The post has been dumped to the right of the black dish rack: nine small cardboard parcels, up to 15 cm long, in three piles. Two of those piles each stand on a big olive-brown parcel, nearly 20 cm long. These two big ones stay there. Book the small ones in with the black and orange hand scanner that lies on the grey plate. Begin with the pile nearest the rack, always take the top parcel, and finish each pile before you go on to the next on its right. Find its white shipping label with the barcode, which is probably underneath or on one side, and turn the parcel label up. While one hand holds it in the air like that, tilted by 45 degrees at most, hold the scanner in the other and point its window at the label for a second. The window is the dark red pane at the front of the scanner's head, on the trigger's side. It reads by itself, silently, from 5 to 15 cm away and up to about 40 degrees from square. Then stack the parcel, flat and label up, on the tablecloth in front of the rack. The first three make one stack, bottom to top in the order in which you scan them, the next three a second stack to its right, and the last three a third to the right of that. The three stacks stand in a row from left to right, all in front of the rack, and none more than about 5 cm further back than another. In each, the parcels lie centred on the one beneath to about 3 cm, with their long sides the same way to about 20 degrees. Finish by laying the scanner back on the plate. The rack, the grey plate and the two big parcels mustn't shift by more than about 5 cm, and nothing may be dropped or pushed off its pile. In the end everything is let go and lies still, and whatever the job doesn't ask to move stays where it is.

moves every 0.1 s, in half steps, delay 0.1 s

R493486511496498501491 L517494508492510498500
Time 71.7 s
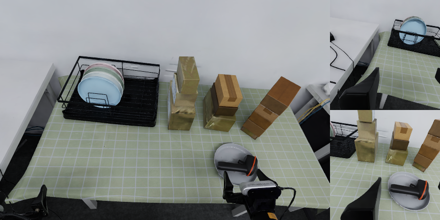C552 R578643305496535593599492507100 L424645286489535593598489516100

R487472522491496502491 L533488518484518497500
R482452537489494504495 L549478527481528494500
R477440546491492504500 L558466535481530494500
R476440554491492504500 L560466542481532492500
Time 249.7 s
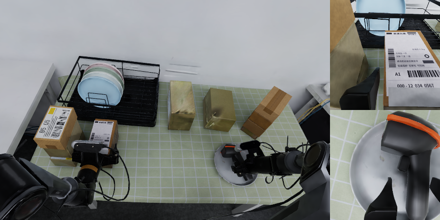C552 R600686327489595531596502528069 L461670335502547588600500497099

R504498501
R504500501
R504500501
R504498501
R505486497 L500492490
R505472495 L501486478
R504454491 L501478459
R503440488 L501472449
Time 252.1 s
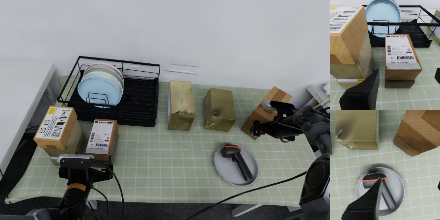C552 R614648348504593537599502485099 L461657318502546589600500498099

R525450544502528498500
R525450544502528498500
R525450544502530498500
R525448544503530497500
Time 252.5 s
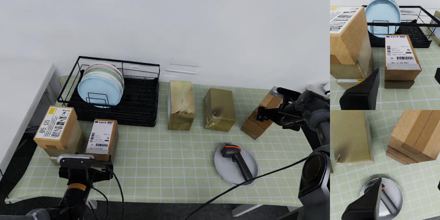C552 R617640355510592538596502470099 L461657318502546589600500498099

R527450545503530497500
R527450545503530497500
R527450545505532497500
R527452545505532495500
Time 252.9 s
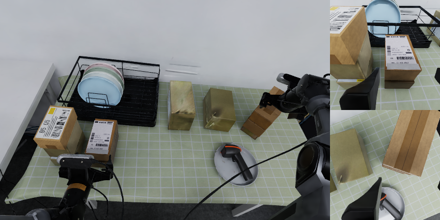C552 R622632364518591537589501453099 L461657318502546589600500498099

R526454547507532495500
R526458547508532493500
R519470533505524495500
R520484529503520495500
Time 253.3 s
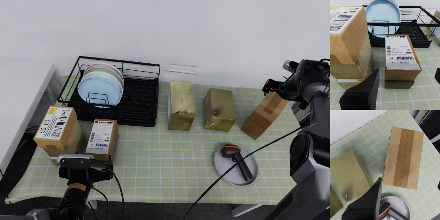C552 R625627371525590537581501441099 L461657318502546589600500498099

R521494527503516497500
R521496527503514497500
R518502520503510497500
R515506514503506497500
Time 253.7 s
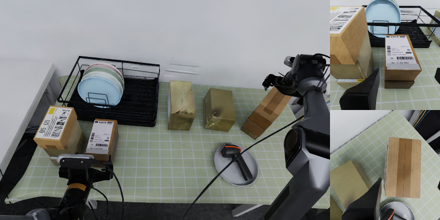C552 R627629375529589535577500436099 L461657318502546589600500498099

R512506509
R511504513
R511504513
R513506513
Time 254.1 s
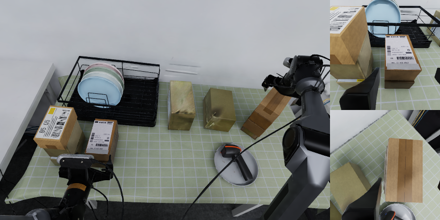C552 R628631376529589534577500436099 L461657318502546589600500498099

R513504513
R512498509
R511494507
R511490505
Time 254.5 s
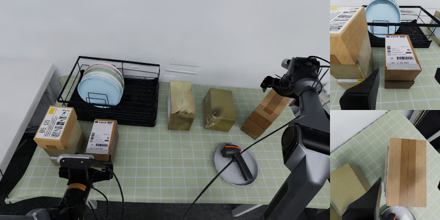C552 R628632377529589534577500436099 L461657318502546589600500498099

R511490505
R509490504
R511490505
R509490504
R508492502
R504496501
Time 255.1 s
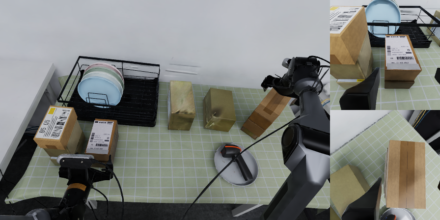C552 R629632378530589535576500436099 L461657318502546589600500498099

hold
hold
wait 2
R507512506
R513528513
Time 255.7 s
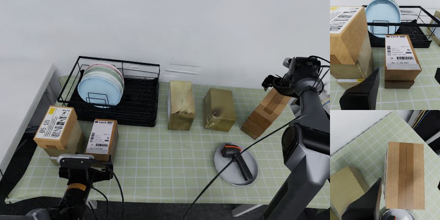C552 R629632378530588536576500435099 L461657318502546589600500498099

R515532516
R513532513
R510526510
R510520510
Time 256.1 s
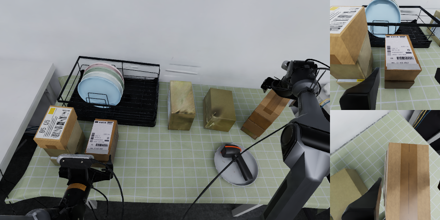C552 R632637380530588536576500435099 L461657318502546589600500498099

R511528513502502500500
R515538516502504502500
R516542518503506503500
R516544518503508503500
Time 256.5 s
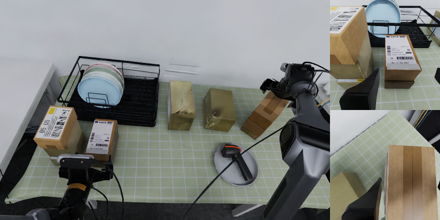C552 R634643383530588536575501434099 L461657318502546589600500498099

R510528512504506501500
R505514505
R502506500500500500460
R500506498498500500460
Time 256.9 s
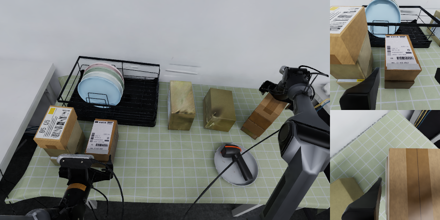C552 R635645384531587537573503432085 L461657318502546589600500498099

R498506498498500500460
R498504498498500502460
R498504498498500500460
R498504498498500500460
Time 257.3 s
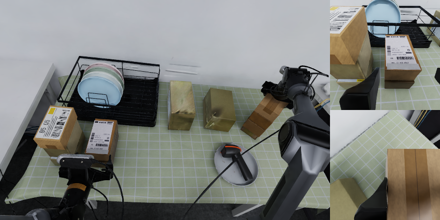C552 R635645384531587537573503432082 L461657318502546589600500498099

R498504498
R498504498
R498488498 L520496502494500488500
R498472500 L538490504491502477500
R491456494501500506490 L556484506485504466500
R482444490504498509490 L562482506480504461500
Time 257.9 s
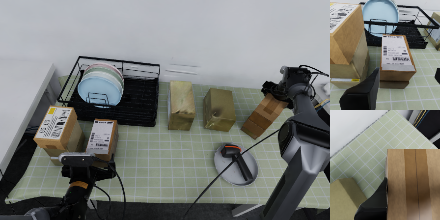C552 R635643383531589535573502431082 L467655319510550586599488496099

R466444480512498521490 L565480504477504458500
R453444471516500528490 L563478504477502456500
R444452465519502533490 L563478504475502456500
R440462464521504535490 L563476504475502457500
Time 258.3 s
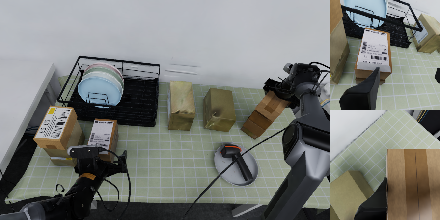C552 R629638379520590538571513431082 L477651319522556580594467496099

R438468466521504535490 L563474504475502457500
R439470470523504536490 L563472504474502459500
R439468472525504534490 L561472503474502459500
R439468472525504534490 L563470502474504459500
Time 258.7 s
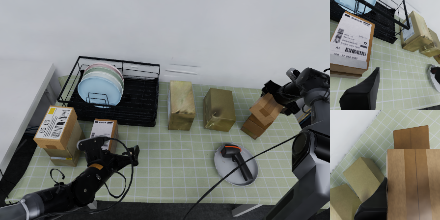C552 R618637370502589545564534431082 L489646320539560570583444502099

R439470472523506534490 L563470502472502459500
R440472474523506534490 L563470502472504461500
R438474474523506534490 L563472502473504465500
R440476474521506533490 L561476501471504465500
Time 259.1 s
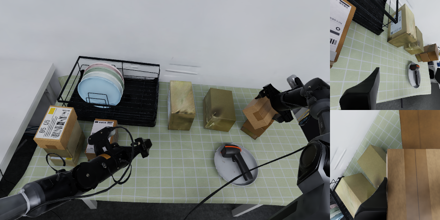C552 R609636365489585551555548431082 L498640320552559562571430507099

R440476474521508533490 L559476503469504464500
R440476474522508531490 L559474503469504464500
R440478476521510533490 L561472503469504464500
R440478476519510533490 L561472501469506466500
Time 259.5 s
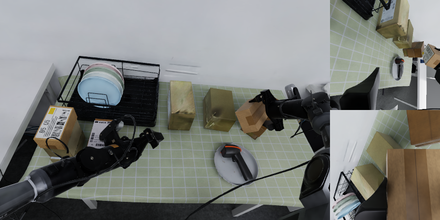C552 R599636358476578557542562433082 L508634320564556552556419518099

R440480476519510533490 L561472503469506466500
R442480475519510533490 L561472503466506468500
R442480477519512533490 L561472501468506468500
R442480477517512533490 L561470501466506468500
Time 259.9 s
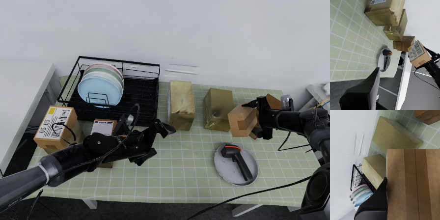C552 R589637352465570563526572435082 L518629321575551542541414530099

R442480477517512533490 L561470503468506468500
R442480477517510535490 L560470505466506468500
R440480476517510535490 L562472508468504470500
R438480476517510535490 L562476508469504473500
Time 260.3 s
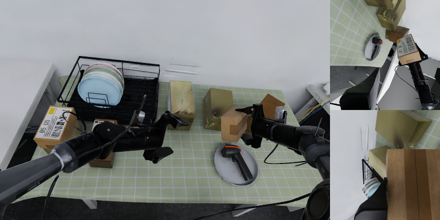C552 R580637347459560569509578438082 L529623322584543532527414544099

R456480488515506524490 L541486507477504483500
R461480489514506521490 L538496506484504488500
R463480490512506521490 L538504506488504491500
R460480487512506521490 L537506508491504494500
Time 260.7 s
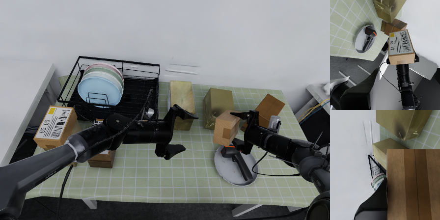C552 R573638343455551573495580441082 L536621325588538528520417551099

R469480493511504517490 L528506504491502494500
R474478496511502515490 L522506503495502497500
R478478497511502513490 L520508502
R476478497511502513490 L518510502
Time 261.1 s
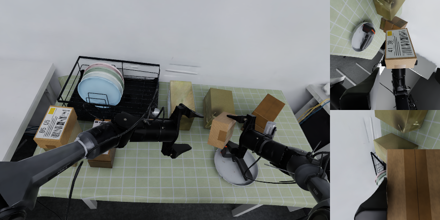C552 R570638341454547575489581442082 L539621325589537527519417552099

R476478497509502514490 L516510503
R476478497509500514490 L515510505
R476478497510500512490 L515510505
R476478497510500512490 L513510505
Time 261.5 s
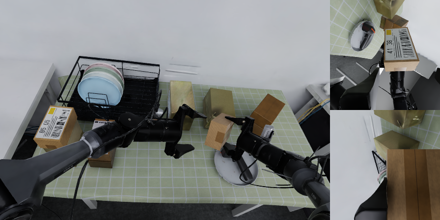C552 R567638339453545576485581443082 L541622325589537526520417553099

R482476500510500510490 L509508504
R489476502510500508490 L505506505
R491476504509498506490 L503506505
R491476504509498506490 L503506505
